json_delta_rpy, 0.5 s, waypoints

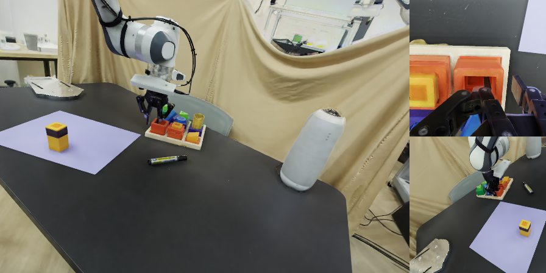R 677 183 46, -2 0 -100, -51 86 1, 32. Camera 174 -325 372, 79 44 -43, 56 -79 23

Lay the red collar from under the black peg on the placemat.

{"arm": {"position": {"x": 4.9, "y": -0.6, "z": 0.0}, "rotation": {"roll": -0.3, "pitch": -1.3, "yaw": -0.4}}}
